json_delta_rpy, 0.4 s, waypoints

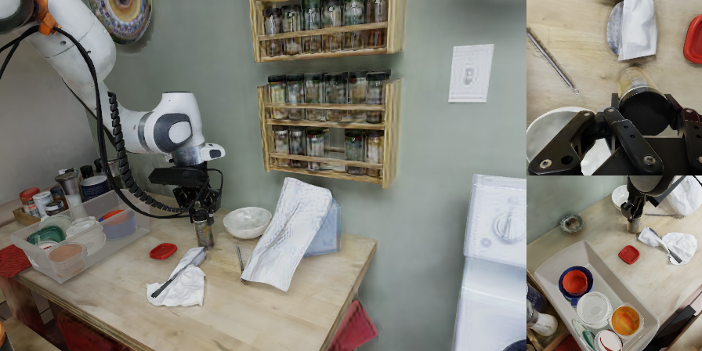R 534 6 85, 0 0 -100, -16 99 0, 51. Camera -62 -609 514, 78 52 -35, 53 -85 -9

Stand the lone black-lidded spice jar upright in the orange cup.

{"arm": {"position": {"x": 0.2, "y": 0.3, "z": 20.0}, "rotation": {"roll": 0.0, "pitch": 0.0, "yaw": 0.5}, "grip": 0.11}}
